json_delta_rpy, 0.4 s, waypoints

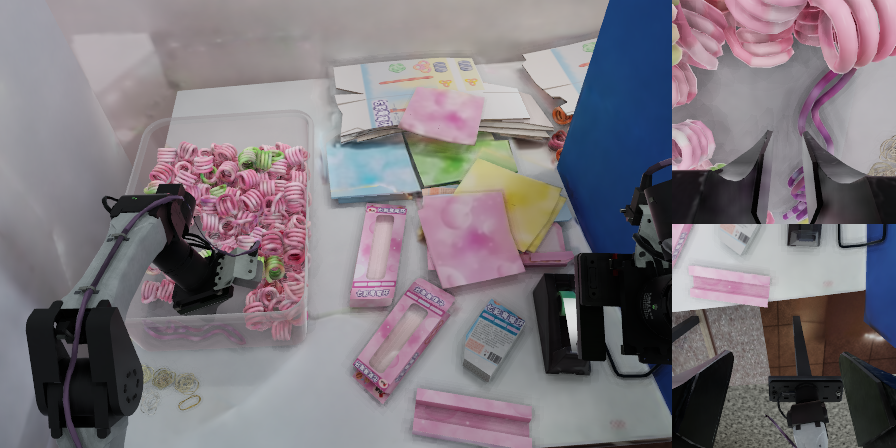R 274 -258 303, 47 0 -88, -2 -100 -1, 87. L 457 293 31, -5 -38 -92, -99 -6 8, 24. Camera 6 -7 855, 61 9 -79, 5 -100 -7

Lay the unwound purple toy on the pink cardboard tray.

{"right": {"position": {"x": -0.2, "y": -0.1, "z": 0.1}}, "left": {"position": {"x": -6.2, "y": -1.0, "z": 13.4}, "rotation": {"roll": -0.1, "pitch": 0.8, "yaw": 0.0}, "grip": 0.26}}
